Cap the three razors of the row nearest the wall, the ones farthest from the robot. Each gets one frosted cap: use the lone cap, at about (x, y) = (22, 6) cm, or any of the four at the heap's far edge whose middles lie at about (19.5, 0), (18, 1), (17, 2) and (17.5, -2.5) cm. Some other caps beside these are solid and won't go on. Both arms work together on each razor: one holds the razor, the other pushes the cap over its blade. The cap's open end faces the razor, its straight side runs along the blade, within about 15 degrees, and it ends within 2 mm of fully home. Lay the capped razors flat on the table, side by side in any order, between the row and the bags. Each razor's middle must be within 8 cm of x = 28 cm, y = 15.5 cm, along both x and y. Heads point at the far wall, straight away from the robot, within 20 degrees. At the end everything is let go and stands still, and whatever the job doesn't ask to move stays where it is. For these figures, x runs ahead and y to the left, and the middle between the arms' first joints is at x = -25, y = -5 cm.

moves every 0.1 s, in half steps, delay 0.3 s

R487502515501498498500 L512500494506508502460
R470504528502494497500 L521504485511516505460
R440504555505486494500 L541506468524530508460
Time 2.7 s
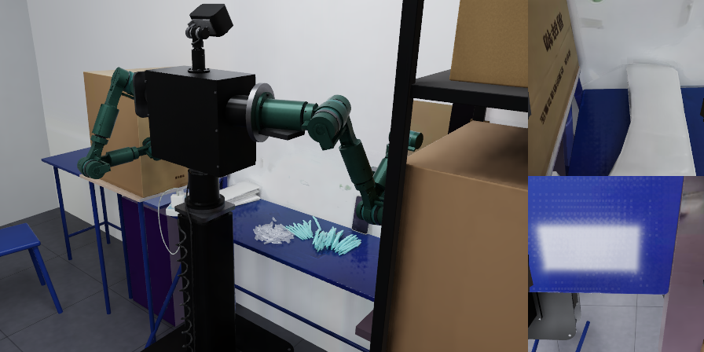C520 R605674624498600503577504436080e580645580 L427659770558537572577503437080e337638662

R416506582508482489500 L558508453536540511465
R407506595514480488500 L567510445542544510476
R403508597517478487500e445506525 L571508443547544507488
R401506599519478487500e447506516 L571508440549540504500
R401502599524476488500 L572508441550538502500
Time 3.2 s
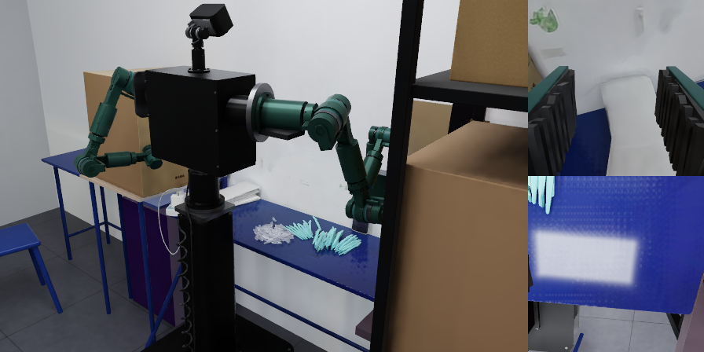C520 R592675639504600509583501445080e572647585 L438660762573526563559522422032e333637665

R402504602524476490500 L573508439553534499500
R405508601526478492500 L574506438555532495500
R409520602525478493500 L576506439557528492500
R412534602521478495500 L576506439560524489500
R416538602520480497500 L580506437559518486500
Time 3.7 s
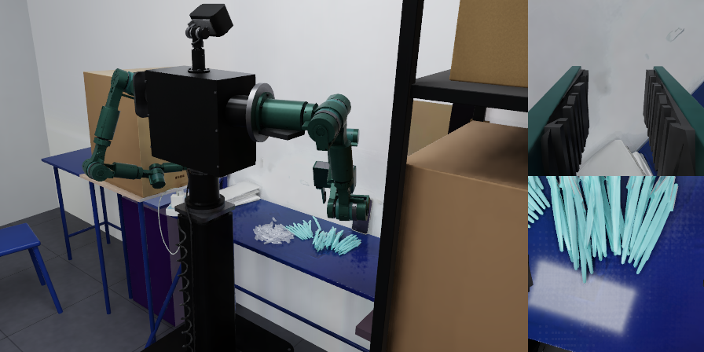C520 R566676668512594532593500464080e557648590 L458663746592502538529562427025e341642669

R418540603520480497500 L580506437559514483500
R426538592517480497500 L573504444552510483500
R434532578515482496500e492490521 L562502451546506484500
R454520553511488498500e501492516 L542502466533502489500
R473512530507494500500 L524500480517500493500
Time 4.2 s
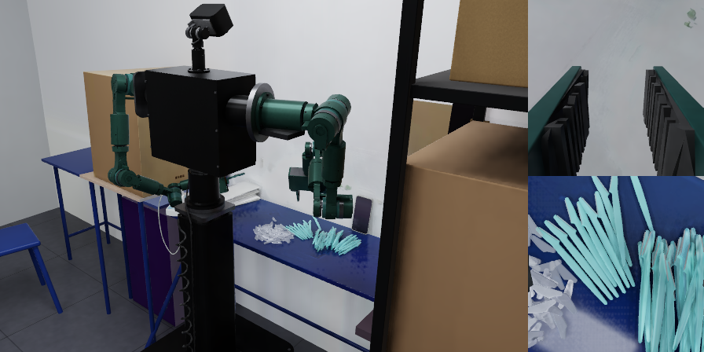C520 R544685696508585552599501484080e546648593 L480665729596475514528590467025e362651673

R486504512 L510500493510500497500e502502514
R494500501 Le492500511
L498504499
R497502498 L497504498
R497502498 L497504498
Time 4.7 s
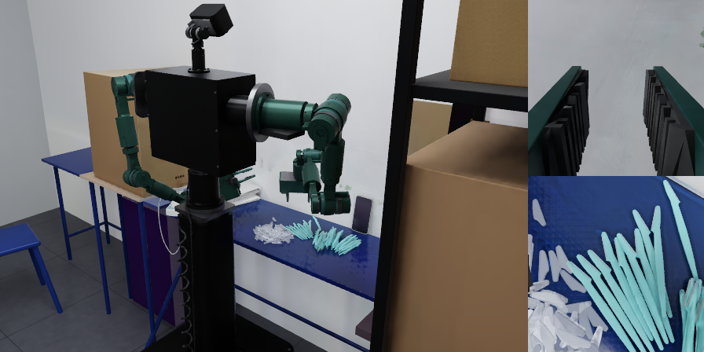C520 R536690707505581559600500492080e545646596 L489664722593465506535592486025e373654677

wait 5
R508514506499492502460
R519528511499484502460
R550548526503474502460
R572566540509466504466
R589574547515480503478
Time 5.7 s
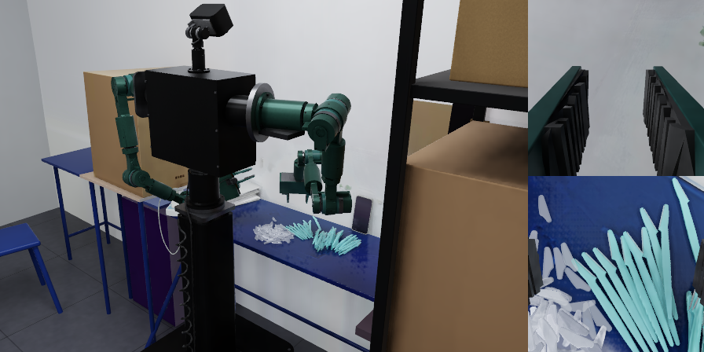C520 R536692708501581558600501496065e548646596 L488664722594465506535593486025e373654677

R596576552519492501489
R567570541514498501500
R541564532510504500500
R516542522
R503524510500504500500
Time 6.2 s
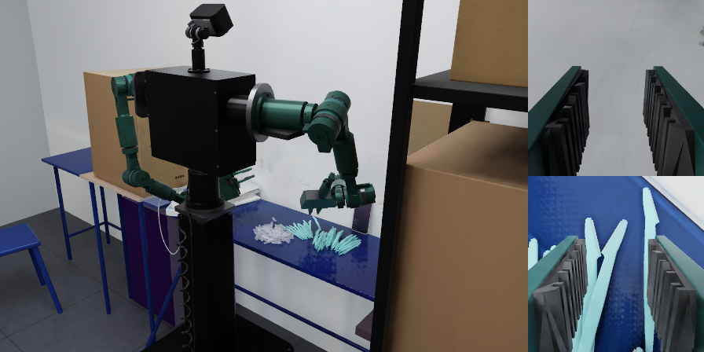C520 R556711719488574566599501516027e564642599 L488664722594465506535593486025e373654677

R498508506
hold
hold
hold
hold
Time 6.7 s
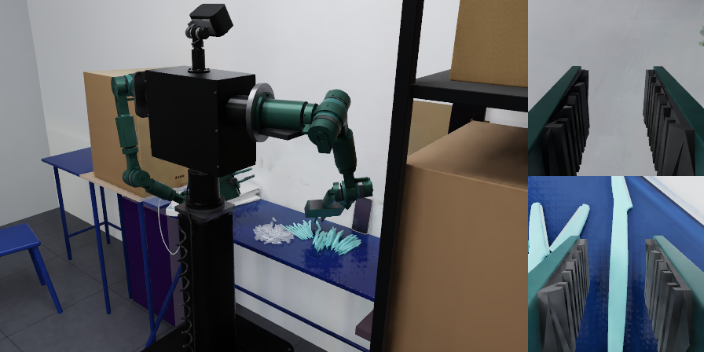C520 R560720722490572568599500514026e564638605 L488664722594465506535593486025e373654677

R501504506500500500494
R500508510499500502494
R500506510
R500504510
R500504507
R499502504
R500504500
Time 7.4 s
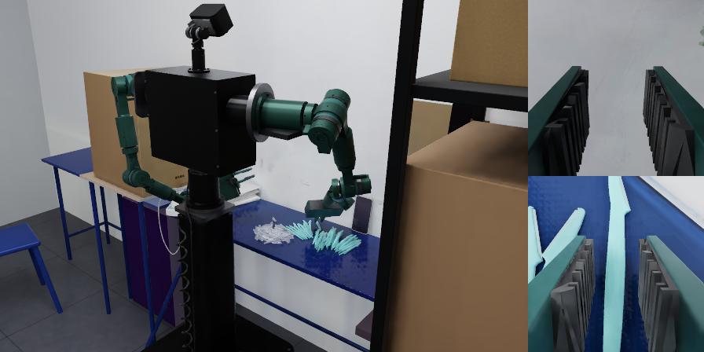C520 R560721724490573568599500514020e563637608 L488664722594465506535593486025e373654677

R500504497
R500506497
R499508494
R499506494
R501504496
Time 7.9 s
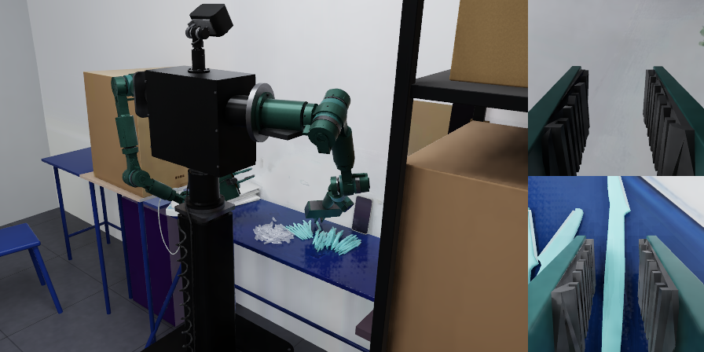C520 R560722724490572568599500514020e562636610 L488664722594465506535593486025e373654677

R500504497
R498504496
hold
hold
hold
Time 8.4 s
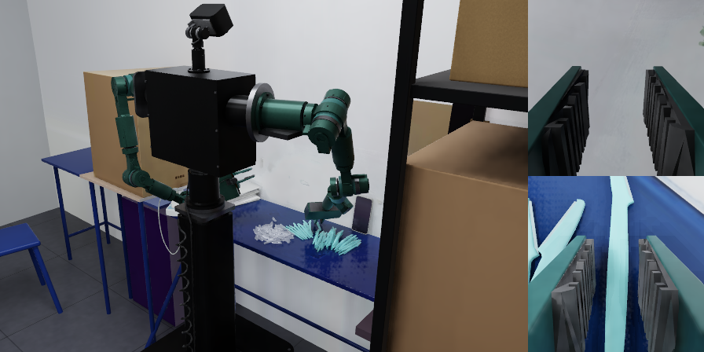C520 R560723724490572568599500514020e561636609 L488664722594465506535593486025e373654677

hold
R500500500500502500495
R500500500500502500495
R500502500500500500491
R500500500500500500492
R500498500500500500494
R501500498500500500495
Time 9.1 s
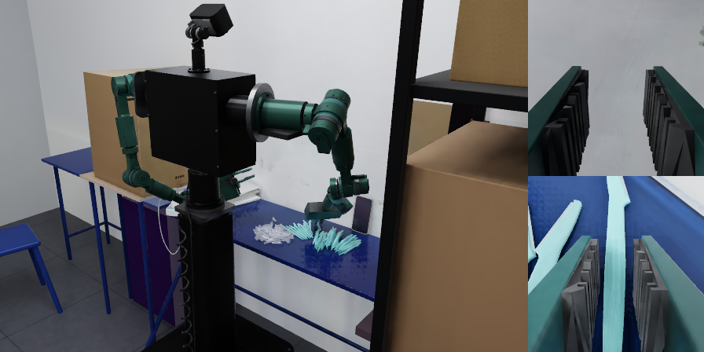C520 R560723724491572569599500513014e561636609 L488664722594465506535593486025e373654677

R500500500500500500495
R500502500500500500495
R500500500500500500505
hold
hold
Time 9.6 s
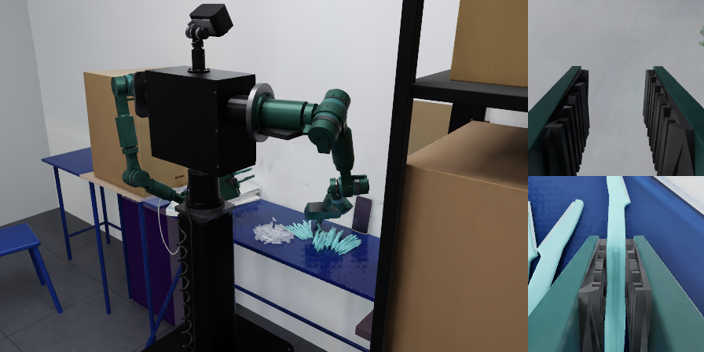C520 R560723724490572569599500513009e561637609 L488664722594465506535593486025e373654677

hold
R498498506 L513494492493500507500
R496494512 L526486482486500512500
R496494512 L555480475481500516500
R495494511 L582474473479500519500
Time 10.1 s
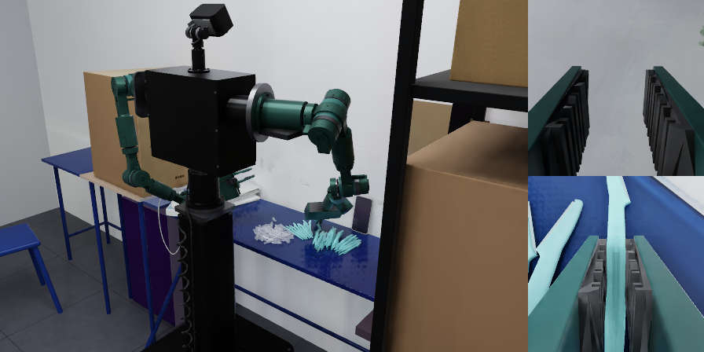C520 R560723724491572569599500513009e561636609 L489664722594467506534593485025e373654677

R497484510 L567480486489500512500e515500503
R501476508503502500500 L543488499e516506522
R496450502503502502500 L519496504
R489428495501502506500 L504498501
R462420480506514519500
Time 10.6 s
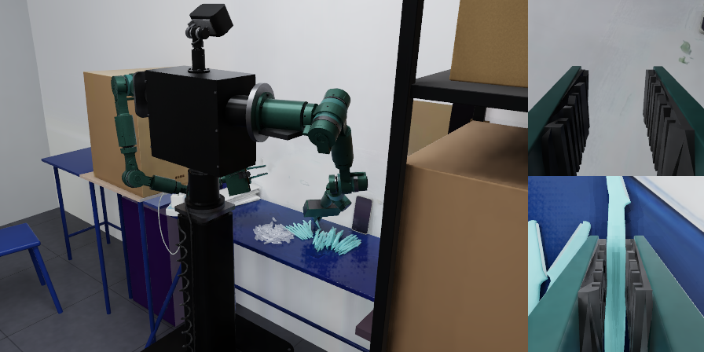C520 R559720727491572569599501513009e561636610 L504659717597480509522593472025e374653672

R434414472511528535500
R423422464512530545500
R421422465514532549500 Le491502516
R423424467513534551500 Le490502517
R423426469513534551500
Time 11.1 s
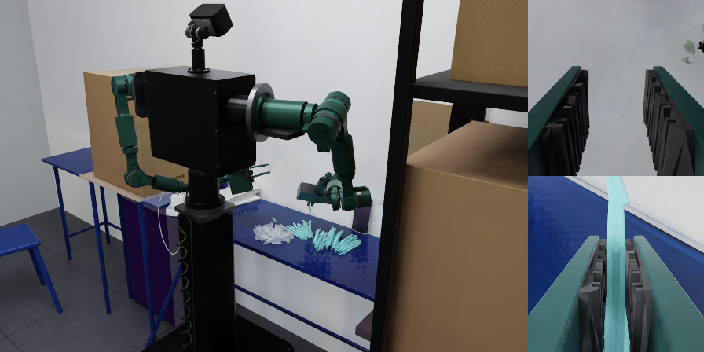C520 R548699723487564576598522498009e558644596 L506658717597479509523593473025e375653674

R429428471513534551500
R429430471513532551500
R431432472514532552500
R433434474514534552500
R440438477512532548500 Le491502516
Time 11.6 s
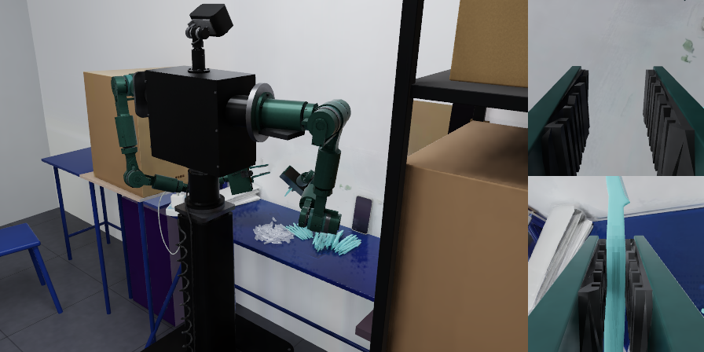C520 R528678715486547587571566476009e532651579 L505659717597479509522594473025e374653675

R448440480513530544500e420470460 Le491502516
R457454491509522531500e467486474
R466466503505510516500
R477478508503504507500
R484488508
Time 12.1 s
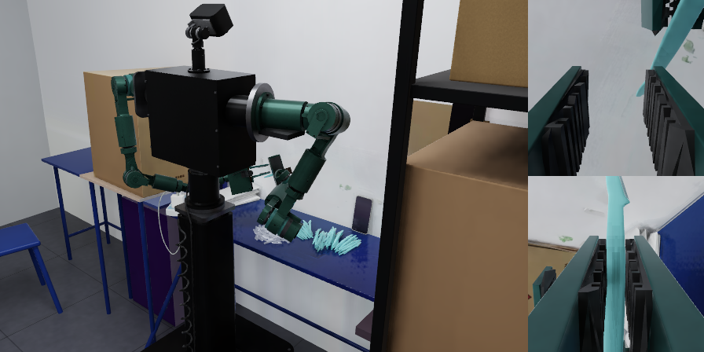C520 R512661709496531595527592471009e504645568 L505658717597479509522594473025e372654677

R492494504
hold
hold
hold
L511500498
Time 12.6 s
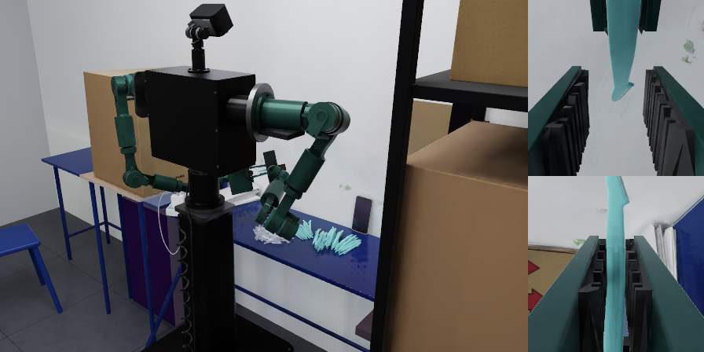C520 R508657710498529596521594472009e503644568 L505658717597479510523593472025e372654677

L523498499501502498500
L520498500
L517496500
L510498500
hold
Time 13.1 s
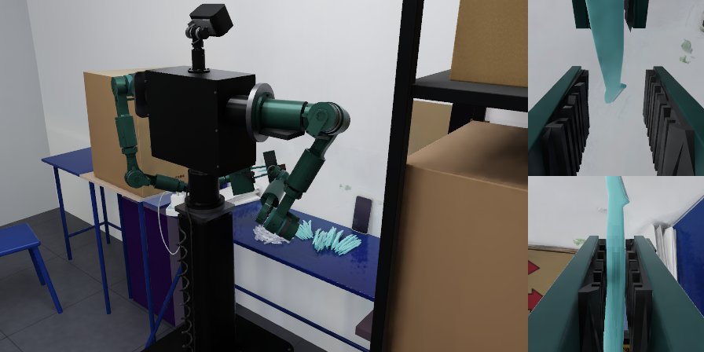C520 R508657710498529596521594472009e503644568 L508659718597480509522594473025e374654678

hold
hold
L500500500501500498492
L500500500501500498492
L500500500500500500486
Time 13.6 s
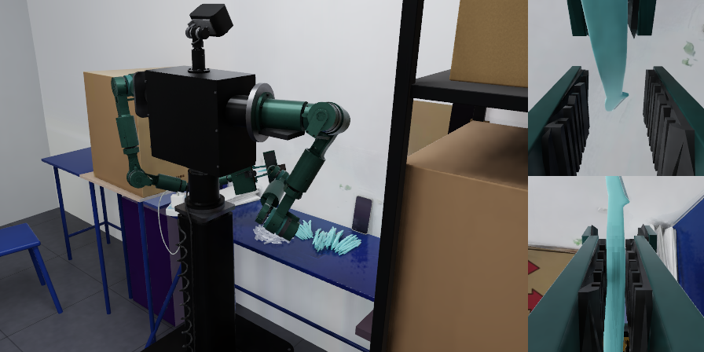C520 R508657710498529596521594472009e503644568 L509659717597479509522594473025e376654679

L500500500500500500488
L500498500500500500491
L500502500500500500492
L500502500500500500495
L500500500500500500495
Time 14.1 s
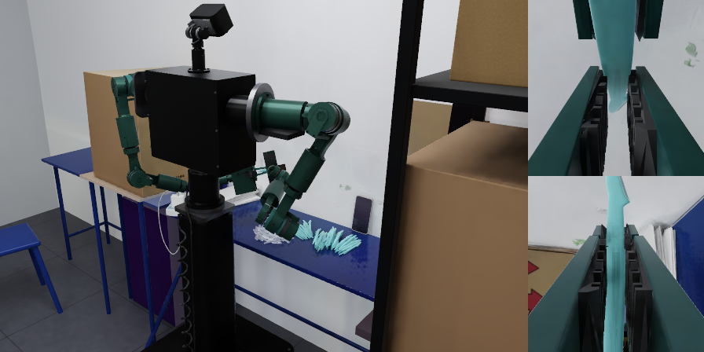C520 R508657710498529596521594472009e503644568 L509658717597478508523594473010e376654679

hold
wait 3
R500500500500500500518
R500500500500500500518
R502500501500500500510
hold
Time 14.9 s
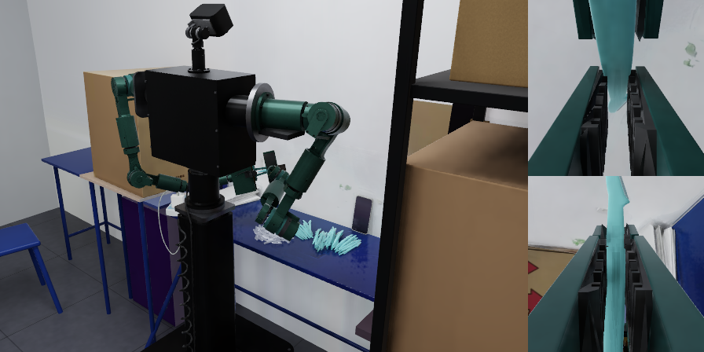C520 R508657710498529596521594472013e503644568 L509658717597479508523594473010e376654679

hold
hold
R507498483
R516496467
R524514456496490485500
R529530449493482473500e600544464
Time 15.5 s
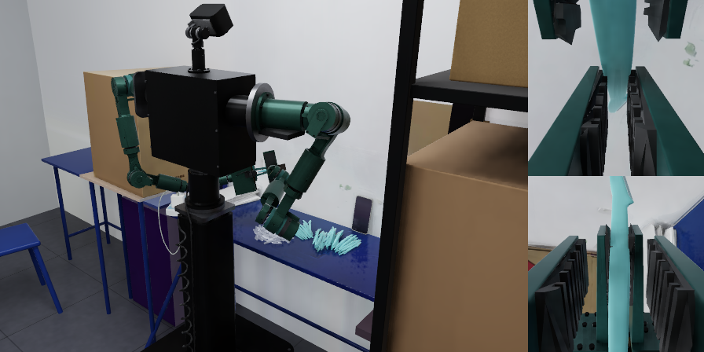C520 R508656710498529596521594473027e505645568 L509659717597479508523594473010e376654679

R522552479489472460500e632546499 L494496498
R513566512487464449500 L488494499
R515568523487464449500 L476488500e466498510
R514570525489464450500 L466482500e454496509
R515570528489462450500 L460484501
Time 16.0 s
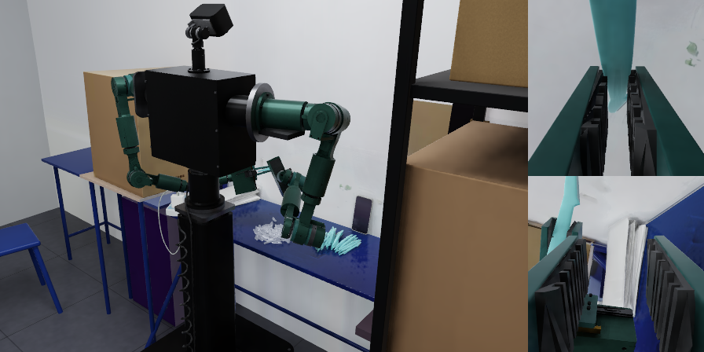C520 R513664702490536593546584473027e524652564 L509658717597478509523594473010e375654679

R515568528489462450500 L458482500499498502491
R515570528491462451500 L463484500
R515572528491462451500 L468486499
R516572529491460451500 L478490499
R515570531490460453500 L486496499
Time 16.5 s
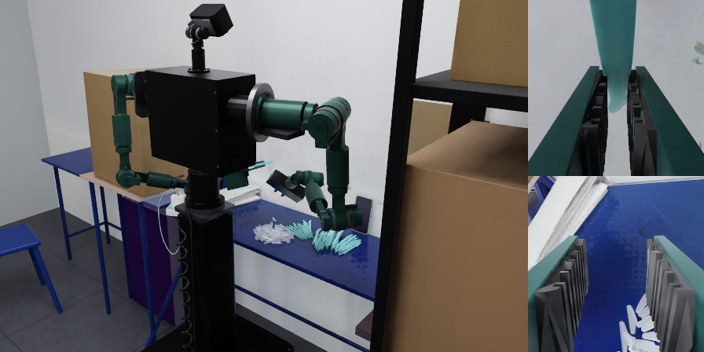C520 R516684709479554582586549490027e552651581 L500652717597478510524593473010e365653678

R514572532488460455500 L494498501
R514576532488458455500
R507568532492470470500
R500564527496482482500
R495544516497490490500
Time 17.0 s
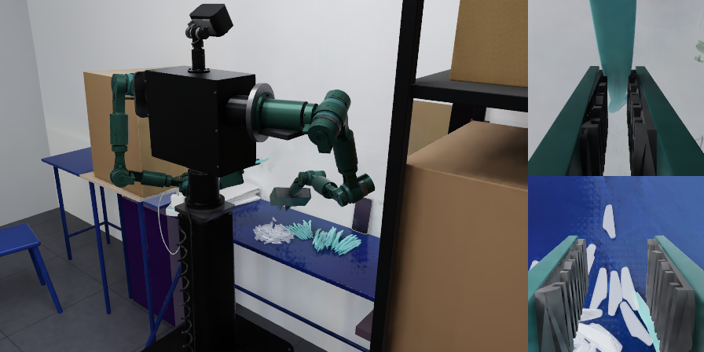C520 R520706716479572566597506524027e564640602 L495651717597479510523593473010e360652678

R495522511
R498512506 Le493500510
Le493500510
hold
hold
